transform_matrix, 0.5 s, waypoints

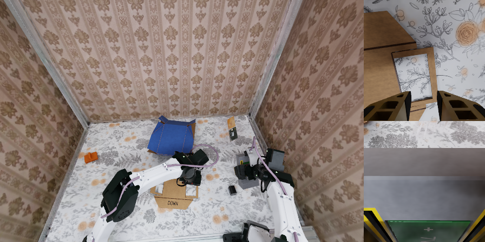R 268 -355 157, 62 12 -77, 17 -99 -1, 82. L 258 -103 72, 13 -20 -97, -27 -95 15, 29. Camera -89 -35 896, 67 -4 -74, -7 -100 -1
right matrix: 0.764 0.171 0.622 0.268 0.126 -0.985 0.116 -0.355 0.633 -0.010 -0.774 0.157; gripper: 0.082
left matrix: 0.955 -0.266 0.134 0.258 -0.238 -0.951 -0.196 -0.103 0.179 0.155 -0.972 0.072; gripper: 0.029

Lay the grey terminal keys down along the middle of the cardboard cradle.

right matrix: 0.764 0.171 0.622 0.268 0.127 -0.985 0.116 -0.355 0.633 -0.010 -0.774 0.157; gripper: 0.041
left matrix: 0.986 -0.166 0.021 0.250 -0.165 -0.984 -0.066 -0.113 0.031 0.061 -0.998 0.054
